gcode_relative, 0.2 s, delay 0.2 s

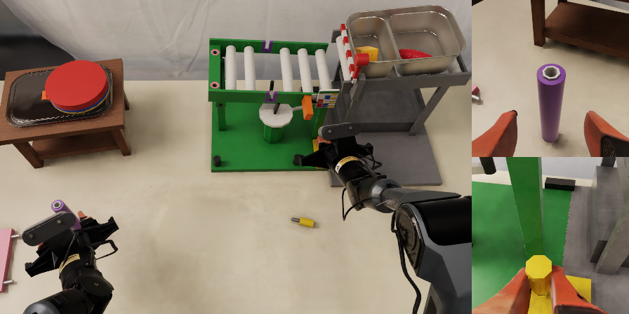R 506 -228 63, 85 15 -51, 17 -99 0, 16. L 280 310 127, 74 46 -50, 52 -85 0, 51. Camera -2 -8 849, 51 -1 -86, -2 -100 0

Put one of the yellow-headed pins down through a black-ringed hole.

T1 G91 G1 X0.0 Y-0.9 Z-6.2 A0.0 B0.0 C0.0 S0.0
T2 G91 G1 X0.0 Y0.0 Z0.0 A0.0 B0.0 C0.0 S51.7
